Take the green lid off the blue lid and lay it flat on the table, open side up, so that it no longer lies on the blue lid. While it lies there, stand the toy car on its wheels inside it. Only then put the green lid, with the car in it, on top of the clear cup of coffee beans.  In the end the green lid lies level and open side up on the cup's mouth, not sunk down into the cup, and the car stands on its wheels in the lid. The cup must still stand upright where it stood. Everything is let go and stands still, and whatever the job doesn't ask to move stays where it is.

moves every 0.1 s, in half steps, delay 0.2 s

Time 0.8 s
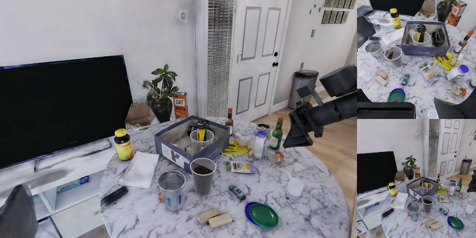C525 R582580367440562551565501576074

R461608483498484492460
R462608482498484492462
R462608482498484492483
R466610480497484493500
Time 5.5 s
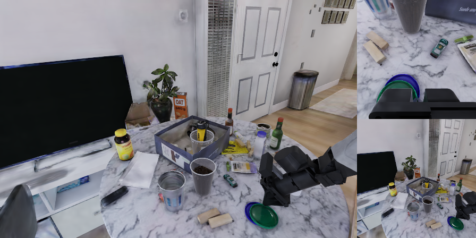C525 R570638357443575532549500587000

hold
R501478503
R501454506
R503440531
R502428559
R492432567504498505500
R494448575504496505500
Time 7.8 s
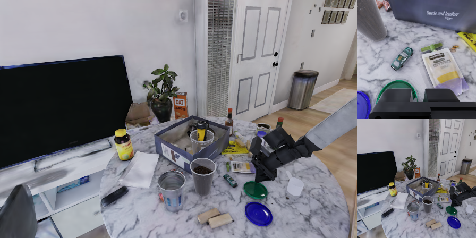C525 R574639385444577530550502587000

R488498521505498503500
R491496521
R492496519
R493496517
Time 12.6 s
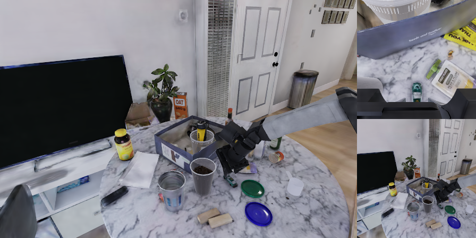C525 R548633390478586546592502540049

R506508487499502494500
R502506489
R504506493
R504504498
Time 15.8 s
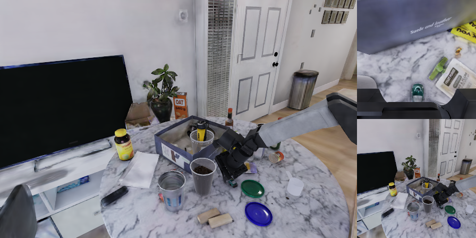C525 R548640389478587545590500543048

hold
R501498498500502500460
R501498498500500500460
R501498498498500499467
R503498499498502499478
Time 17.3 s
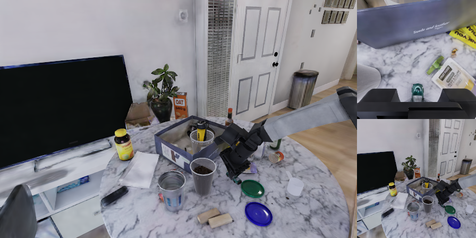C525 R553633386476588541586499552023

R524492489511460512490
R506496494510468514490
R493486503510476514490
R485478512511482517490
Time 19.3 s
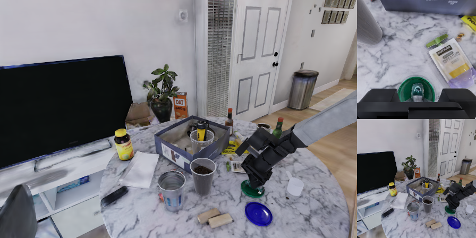C525 R568637377465588532566499575023

R501504498
R502504497
R502504497
R502504497
R502504497
R502504497
R502504497
R502504497
R502504497
R498510496
R495514497498500499490
R492520497499500502490
R493520500
R495524497497500501490
R499530494497500498490
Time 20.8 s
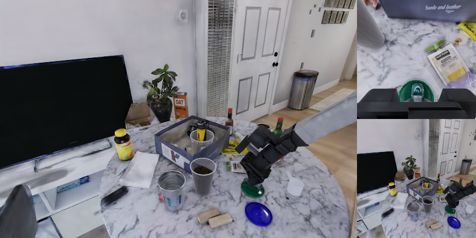C525 R567635379463587533566500575023

R503534492
R503534492
R503532492
R503530492
R502530494
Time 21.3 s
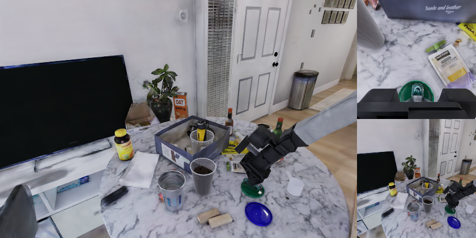C525 R567635379462586534566500575023

R503526492
R502516494
R498504496
R496498499
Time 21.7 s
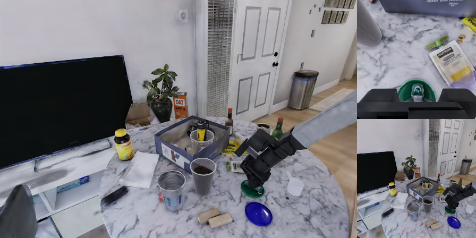C525 R568639378464588532566500575023

R497500498
hold
hold
R498500499498500499521
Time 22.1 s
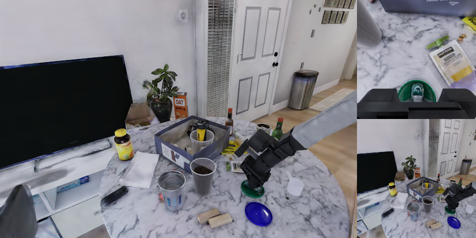C525 R568639378463587532566500575023

R498500499498500499521
R500500500498500499520
hold
hold
hold
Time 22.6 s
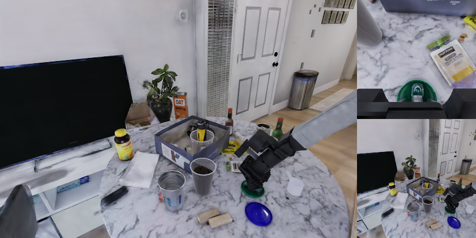C525 R567639378463587532566500575043

hold
R498474503
R497452505
R491428513509500508500
R487410523515500517500
R483396539523500527500
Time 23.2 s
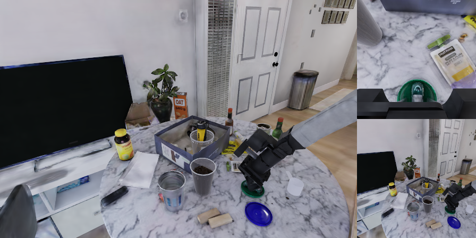C525 R567639378464588531566500575043

R483392551528500533500
R494418563534498535478
R509442578538500537478
R525482560530500527491
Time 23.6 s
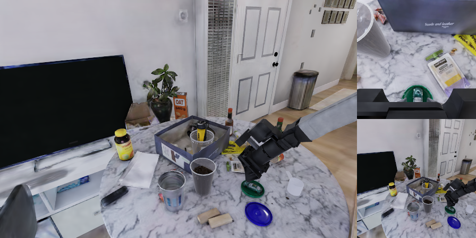C525 R564628381455581537566502575037

R528504538524498518509
R518514519517496511500
R511516512513494509500
R508516510510496507500
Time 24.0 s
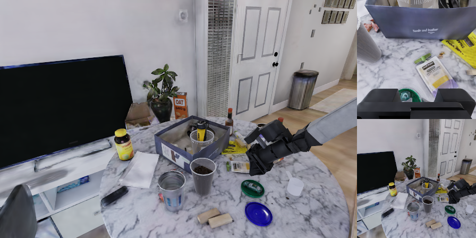C525 R570630387450574544568502574021

R512526503506496502500
R517530499502498497500
R519528500
R518522502501500496500
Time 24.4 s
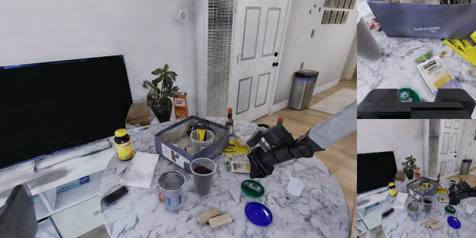C525 R570633386447572545566502575021

R518518502
R518518502
R519518500501500496500
R519520500
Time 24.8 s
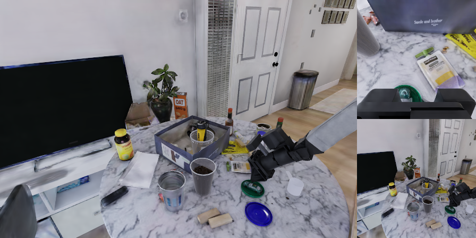C525 R571637385448574543566502575021

R519518500
R518512502
R517508504
R515510503
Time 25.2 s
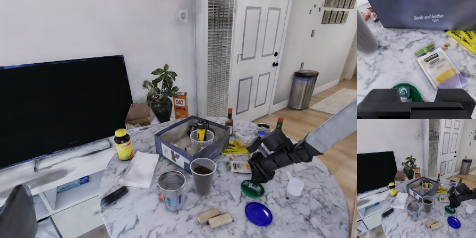C525 R571639385449575543566502575021

R517508504
R517508504
R516508501
R516508501
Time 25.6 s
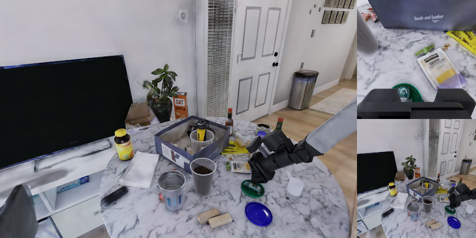C525 R571639385448574543566502575021

R513508499
R512508496497500493500
R512508496496500495500
R511508495496502495500
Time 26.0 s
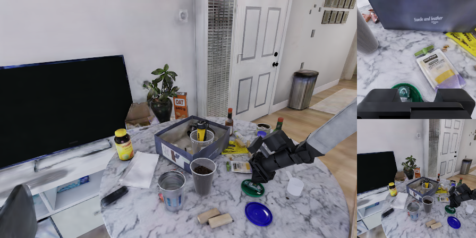C525 R571639385447573544565502576021

R509508494496502495500
R507508493496502495500
R507508493496500495500
R507508493
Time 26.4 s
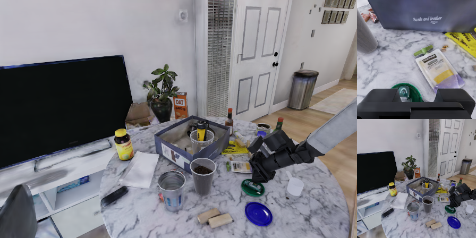C525 R572639386447573544565501576021

R507508493
R507506493
R506506494
R507506493
R506506494
R506506494
R506506494
R506506494
R505506496
R502504497
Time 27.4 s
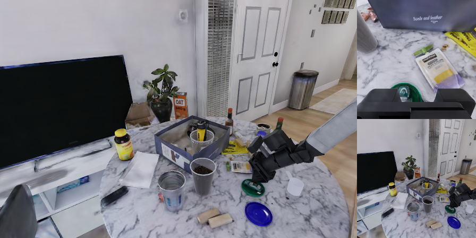C525 R572639386448573543565501576021

R502504497
R502504497
R502504497
R502504497
R502504497
R502504497
R502504497
R502504497
R502504497
R502492497
R502482497500502500500
R504468498
R502454501503502502500
R496462509506500506500
R488466518509500511500
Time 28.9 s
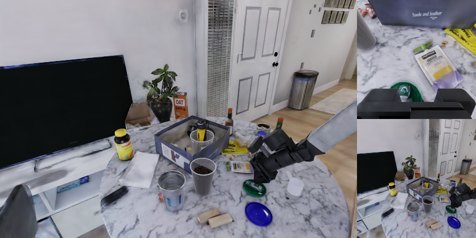C525 R575639384452577541566500575021

R481470528513500513500
R481474533514500514500
R482480534514500514500
R482480534514500514500
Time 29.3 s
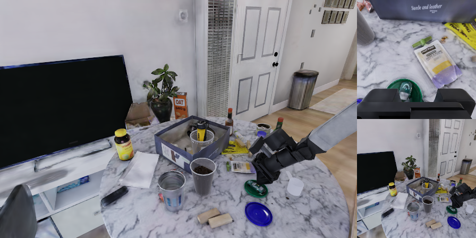C525 R576639383454579540566500575021

R481478533514500514500
R479478532514500514500
R477478531514498514500
R477478531514498514500
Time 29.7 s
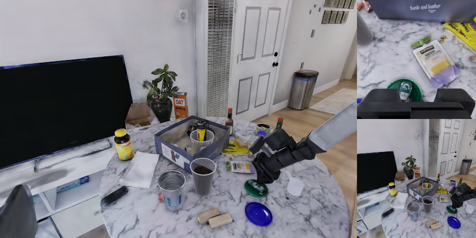C525 R577639383454579541566500575021

R477478531514498514500
R477478531513500516500
R475478527513498516500
R473480523513498516500
R472480520512498515500
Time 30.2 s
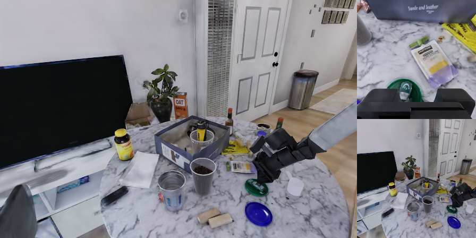C525 R578639385454578542567500574021

R473480518511498512500
R477480516508498510500
R480482513506498509500
R482482509504498508500
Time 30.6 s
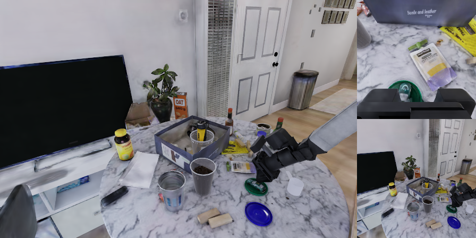C525 R577639386452576544567499575021

R486484507506500506500
R489488505
R492490504
R496492502
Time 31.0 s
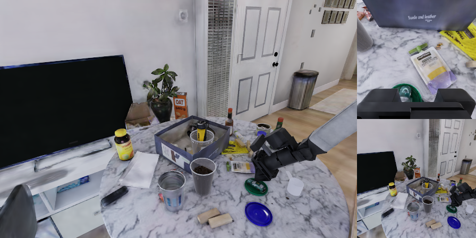C525 R575637387450574545566499575021

R499494502
R499494502
R499494502
R499494502
R499494502
R499494502
R499494502
R499494502
R499494502
R499494502
R503494507
R508494510500502500500
R511494512500504500500
R509494511
R508494510
R504496508
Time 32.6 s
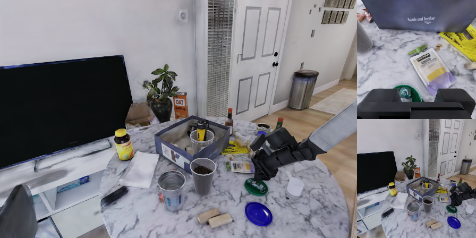C525 R575637388450573546567499574021

R502496504
R502494504
R502496504
R501496503
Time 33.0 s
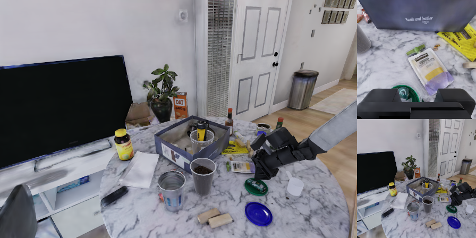C525 R576637388450573546567499574021

hold
hold
hold
hold
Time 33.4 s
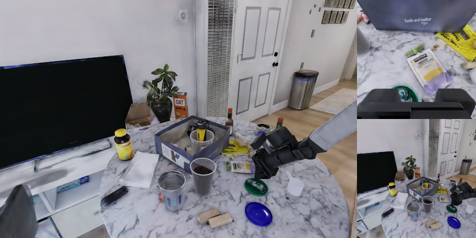C525 R576637389450573547568499574021

R501506498
R502512497497500498500
R503516495
R504522493495500497500
R506522494
R506522494
R506522494
R504522493
R506522494
R504522493
R506520494
R504518493
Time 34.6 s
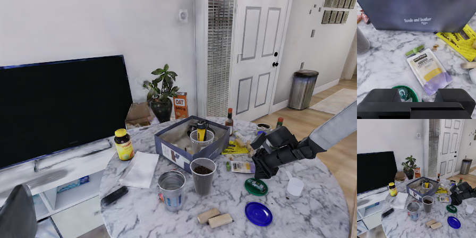C525 R576637389450573546568499574021

R502512497
R501506498
hold
hold
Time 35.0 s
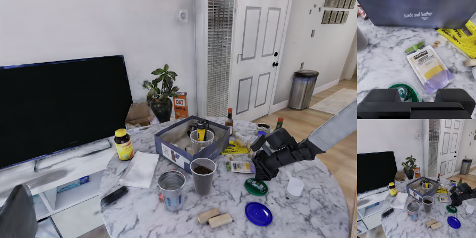C525 R577639388452575545568500574021

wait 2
R501502498
R501502498500500500479
R501502498500500500479
R501502498500500500493
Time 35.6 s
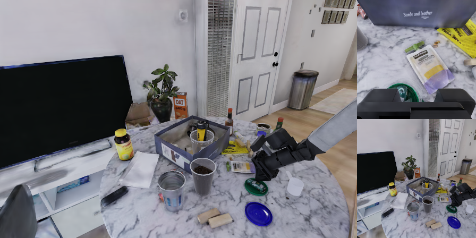C525 R577639388452575545568500574008

hold
hold
hold
R500482500
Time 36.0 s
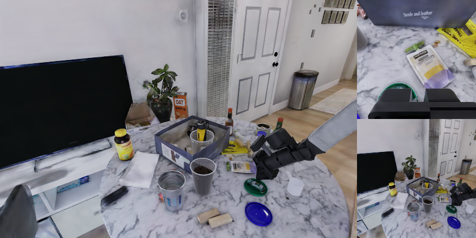C525 R577639388452575545568500574001

R498460499
R494430498
R491398499
R469364503503494502499
R452342507507490504499
R434346502507486504500
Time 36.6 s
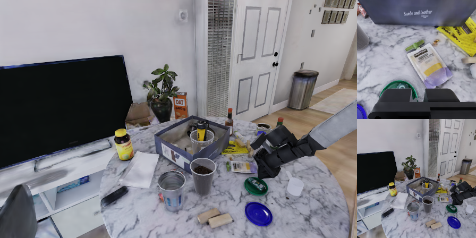C525 R578635387454577543568500573001

R425360484502484501500
R413386471499482497500
R408402468496484495500
R413432471496486495500
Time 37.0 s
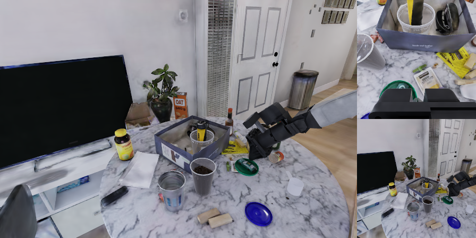C525 R566613391448573544564500577001

R422468472494490491500
R438494471492492487500
R438506474492492487500
R432500479495494489500
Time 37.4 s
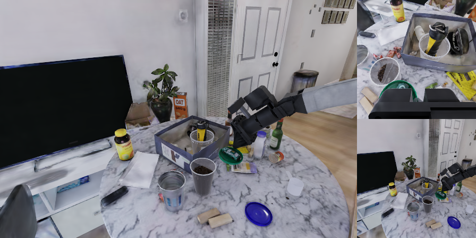C525 R548599390442571540557500582001

R432492484498494492500
R451490487499496494500
R464498486
R472506488500500493500
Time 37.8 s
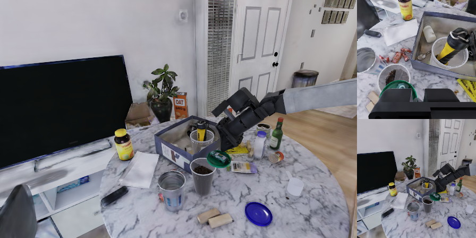C525 R536600388442574535553501585001

R468508491
R469508489
R476504486
R479498488
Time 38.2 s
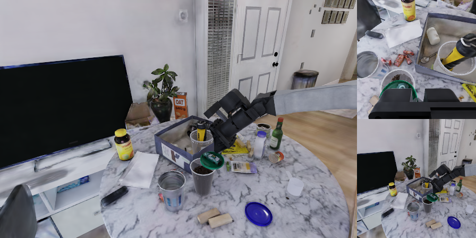C525 R531602388443575534552501585001

R481496492
R480494494
R481496492
R482498491
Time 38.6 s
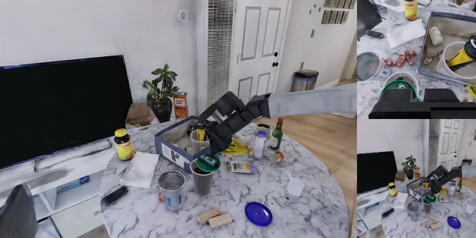C525 R528603387443575534552501585001

R487496491
R492494490
R496492492
R497492493
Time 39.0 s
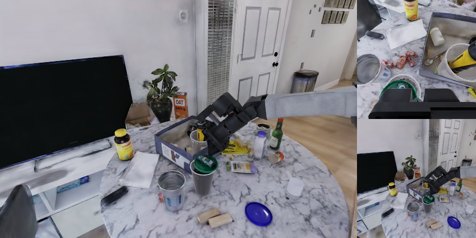C525 R525604387443575534552501585001

R496490492
R496490492
R494492494
R496494495
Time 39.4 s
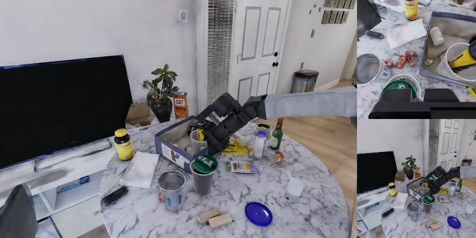C525 R526604387444576534552501585001

hold
hold
hold
hold
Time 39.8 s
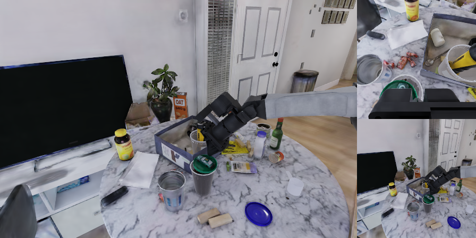C525 R525603385444575535552500585001

hold
R490504508501498503500
R480508513
R478508514501498506500
R483514511
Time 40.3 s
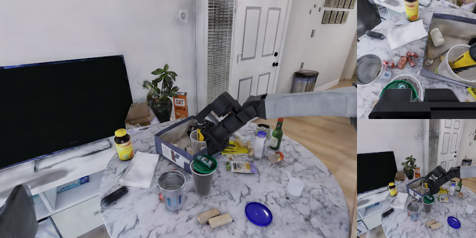C525 R524603386444575535552499585001

R490516508
R486516507
R484512509
R488508507
